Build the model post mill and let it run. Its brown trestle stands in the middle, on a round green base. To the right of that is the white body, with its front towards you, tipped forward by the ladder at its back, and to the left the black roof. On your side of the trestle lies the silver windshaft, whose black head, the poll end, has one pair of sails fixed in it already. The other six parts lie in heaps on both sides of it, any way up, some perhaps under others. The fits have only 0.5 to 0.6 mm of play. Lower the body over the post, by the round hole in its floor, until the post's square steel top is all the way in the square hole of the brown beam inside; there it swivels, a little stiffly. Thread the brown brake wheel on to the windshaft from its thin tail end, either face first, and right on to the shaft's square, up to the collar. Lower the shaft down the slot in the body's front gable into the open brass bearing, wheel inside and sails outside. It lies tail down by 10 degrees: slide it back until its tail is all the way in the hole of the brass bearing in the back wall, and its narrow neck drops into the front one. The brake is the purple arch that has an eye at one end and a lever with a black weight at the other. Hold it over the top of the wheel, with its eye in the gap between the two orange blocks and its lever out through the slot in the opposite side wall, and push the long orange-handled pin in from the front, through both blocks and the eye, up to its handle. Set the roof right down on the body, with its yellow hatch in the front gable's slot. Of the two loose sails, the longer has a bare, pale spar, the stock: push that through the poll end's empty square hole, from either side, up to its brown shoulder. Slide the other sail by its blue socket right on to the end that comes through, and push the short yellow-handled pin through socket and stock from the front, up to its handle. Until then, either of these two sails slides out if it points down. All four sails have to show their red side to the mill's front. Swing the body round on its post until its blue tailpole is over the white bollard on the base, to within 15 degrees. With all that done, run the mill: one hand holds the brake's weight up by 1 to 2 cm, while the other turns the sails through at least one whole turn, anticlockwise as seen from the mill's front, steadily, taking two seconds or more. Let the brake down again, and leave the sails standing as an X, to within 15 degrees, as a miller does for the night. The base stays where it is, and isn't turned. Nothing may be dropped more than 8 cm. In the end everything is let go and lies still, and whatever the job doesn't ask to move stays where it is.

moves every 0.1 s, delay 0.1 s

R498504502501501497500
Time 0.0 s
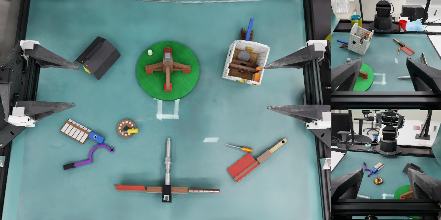C578 R540624288400502498498495600068 L454629290599515498498497400067

R496507505502502494500
R493512510503503488491
R490514513503505485491
R491515517504506483489
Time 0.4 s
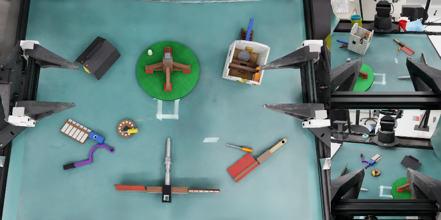C578 R539630291401516501500492600060 L454629290599515498498497400067

R492516518504506482493
R495516520504506482490
R496514521504507483493
R499513522504507483490
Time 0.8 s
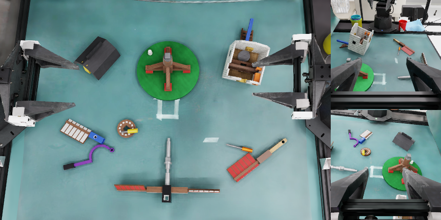C578 R537637297408538510505487599048 L454629290599515498498497400067

R500513523504508482493
R503511525503508483491
R505510525503508483494
R507509526503509483491
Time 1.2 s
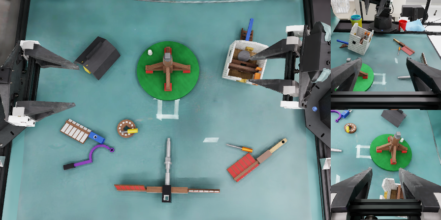C578 R539644305420557519511482598037 L454629290599515498498497400067

R508508525503509483493
R510506526503510484493
R511504525502510485500
R508500518502507490500
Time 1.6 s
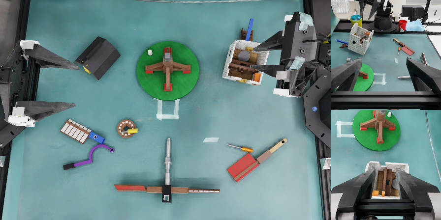C578 R543648313438573529516475596028 L454629290599515498498497400067

R507499515501506492500
R507498514501506493500
R507497515501506493500
R506497513501505494500
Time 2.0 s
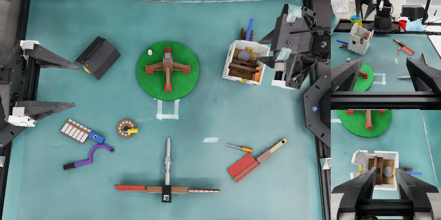C578 R546650318449579533519473594028 L454629290599515498498497400067

R503495509501504497500
R502495507501503498500
R502495507501503498500
R503495508501504497500
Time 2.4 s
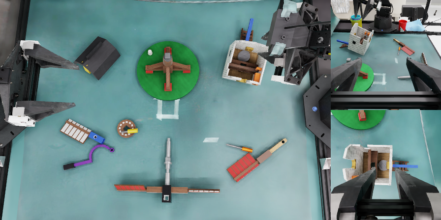C578 R548651320454582535520471593028 L454629290599515498498497400067

R504495509501504497500
R503495508501504497500
R501494506
R499494504
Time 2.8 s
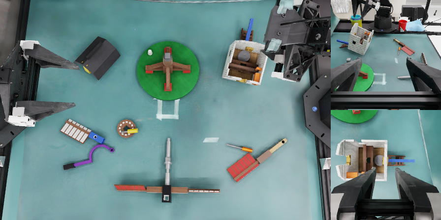C578 R550651322460584537522469593028 L454629290599515498498497400067

R498493503
R498494502
R498494503
R498493502
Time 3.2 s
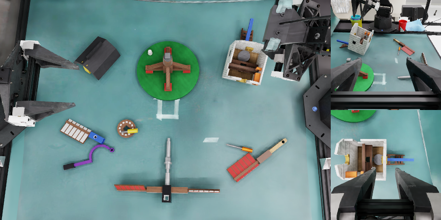C578 R550651322460584537522469592028 L454629290599515498498497400067

R498495502
R499497501
hold
hold
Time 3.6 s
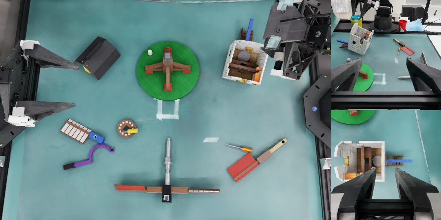C578 R549650323460583538523469592028 L454629290599515498498497400067

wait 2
R498507502
R496512503
R495518505500499500500
R496521504
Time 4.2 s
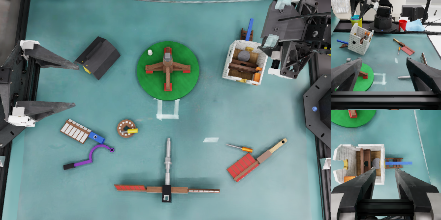C578 R548651324459583538524469592028 L454629290599515498498497400067

R498520504
R499516502
R500514502500500500495
R500513501500500500495
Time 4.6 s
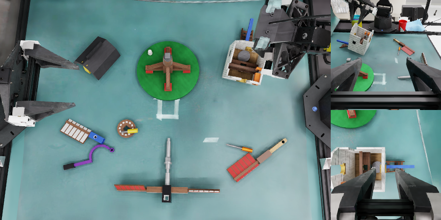C578 R546656325458582538523469592026 L454629290599515498498497400067

R500513501
R501513501
R501513501
R502511501
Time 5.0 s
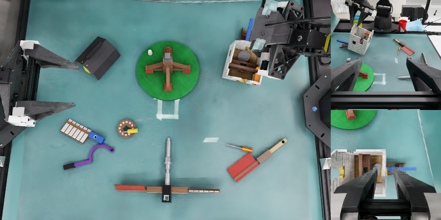C578 R545659326458582538524469592024 L454629290599515498498497400067

R502508500
R503506499
R504505499
R503505499
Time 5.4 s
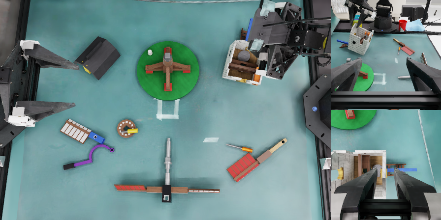C578 R545660326458582538524469592024 L454629290599515498498497400067

R503505499
R502504499
R502503499
hold
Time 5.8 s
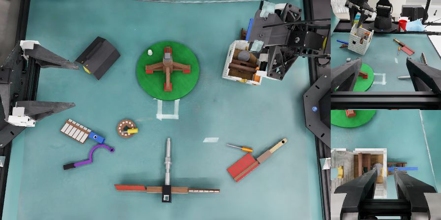C578 R545661326458583538523469592024 L454629290599515498498497400067

hold
hold
hold
R500500500501500500477
R500499500501500500477
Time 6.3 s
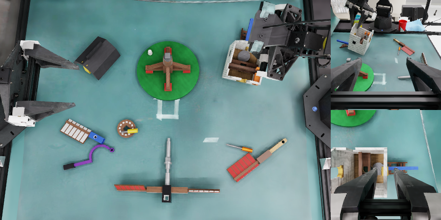C578 R546661326459583538523469592017 L454629290599515498498497400067

R500500499500500500490
hold
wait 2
R500491500
R499482499
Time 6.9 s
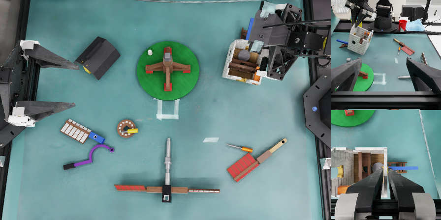C578 R546661326459583539524469592005 L454629290599515498498497400067

R498474500
R496468501
R495475500
R496485501
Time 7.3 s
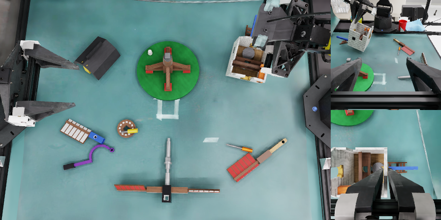C578 R547655326461584538524469592005 L454629290599515498498497400067

R496491501
R495492501
R495492501
R496491501
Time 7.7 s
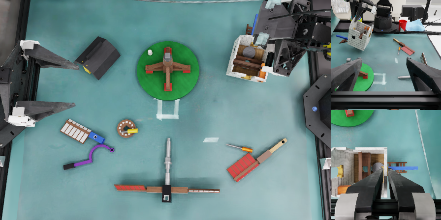C578 R547654326460583538524469592005 L454629290599515498498497400067

R497494501
R498496500
R498498500
hold
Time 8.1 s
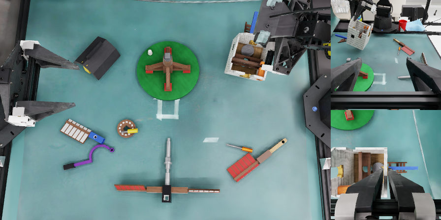C578 R546652326459583539524469592005 L454629290599515498498497400067

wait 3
R493492501498500499496
R486484503496501499496
R472473504492501499496
R462467505489500499496
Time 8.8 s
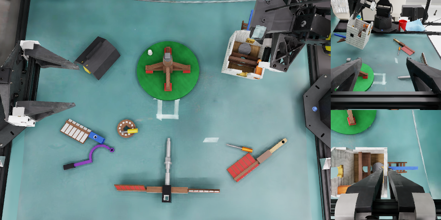C578 R540647326459584535523472593005 L454629290599515498498497400067

R461470506489499500496
R463476505490498501496
R464479505491498501496
R478487504494499501496
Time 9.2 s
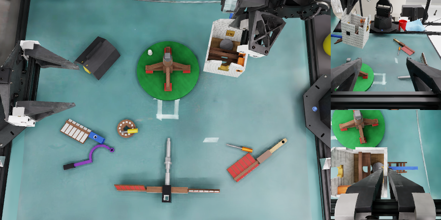C578 R526637327458588523519483597005 L454629290599515498498497400067

R477489506494498501496
R471490507494496502496
R464488508493495503496
R462491509493494503496
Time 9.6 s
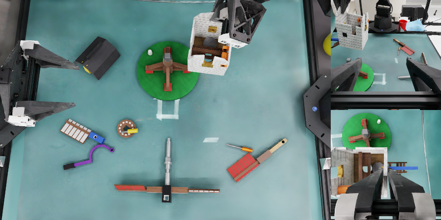C578 R515634329456589515513490599005 L454629290599515498498497400067

R464495510494494503496
R469497509495495503496
R475497508495496502496
R487496506497499502496
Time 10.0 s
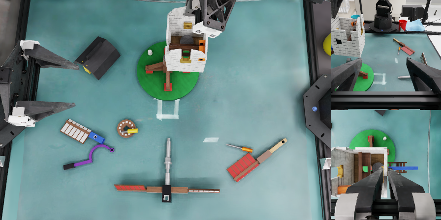C578 R503634331454588506505496600005 L454629290599515498498497400067

R490497505497499502496
R490497506498499502496
R490498506498499502496
R492497506498499502496
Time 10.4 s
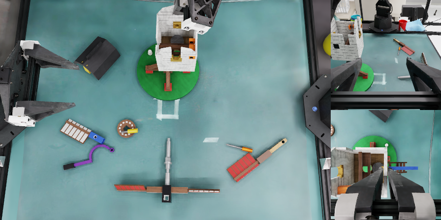C578 R499635332453588503503497600005 L454629290599515498498497400067

R493497505498499502496
R494496505498499502496
R495496505498499502496
R495496505498500502496
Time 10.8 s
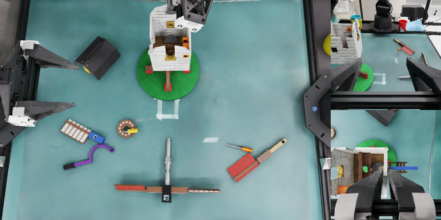C578 R495636333452588501499499600005 L454629290599515498498497400067

R497495505
R499494503
R501494503
R502495502
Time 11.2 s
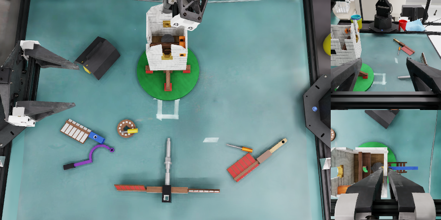C578 R494636333452588500499500600005 L454629290599515498498497400067

R502494502
R502494502
R502495502
R502495502
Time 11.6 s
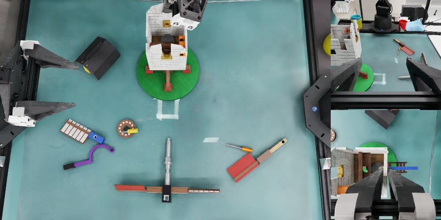C578 R494636334452588500500500600005 L454629290599515498498497400067

R502496500
R501495500
R501496499
R501497499
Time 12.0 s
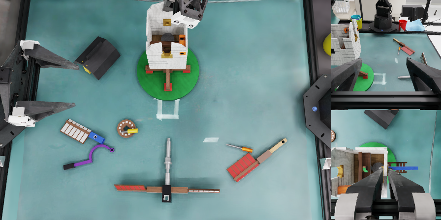C578 R494635334451587500500501600005 L454629290599515498498497400067

hold
hold
hold
hold
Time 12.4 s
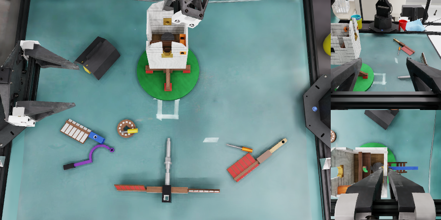C578 R494635334451587500500500600005 L454629290599515498498497400067

R500503500
R500506500
R500509500
R500511500
R501512500
R501512500
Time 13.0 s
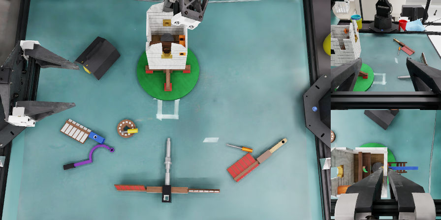C578 R494637334450587500500500600005 L454629290599515498498497400067

R501512500
R501511500
R501508500
R500505500
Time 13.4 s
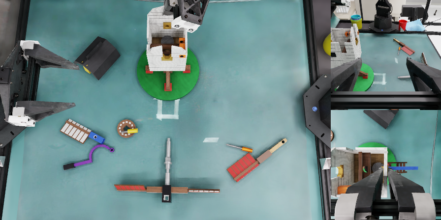C578 R494639334450587500500500600005 L454629290599515498498497400067

R501504500
R501504500
R501504500
R501504500
R500503500
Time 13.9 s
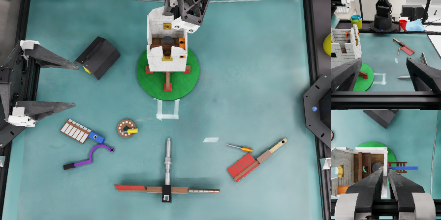C578 R494640334451587500500500600005 L454629290599515498498497400067

hold
hold
R500502500
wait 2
R500501500
R500503500
R500504500
R500504500
R500506500
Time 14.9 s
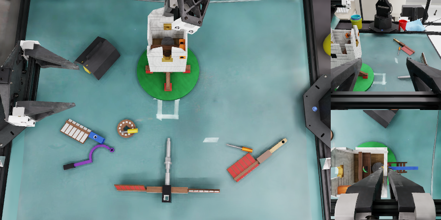C578 R494640334451587500500500600005 L454629290599515498498497400067

R500508500
R500509500
R500509500
R500508500
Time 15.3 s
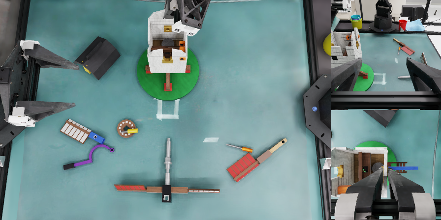C578 R494643334450587500500500600005 L454629290599515498498497400067

R500508500
R500509500
R500510500
R499511500
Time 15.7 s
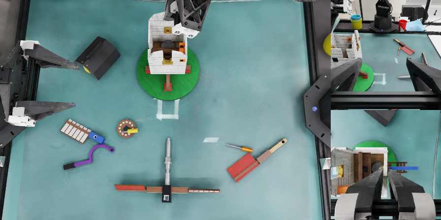C578 R495645334450587500500500600005 L454629290599515498498497400067

R499511500
R500512500
R500512500
R500513500
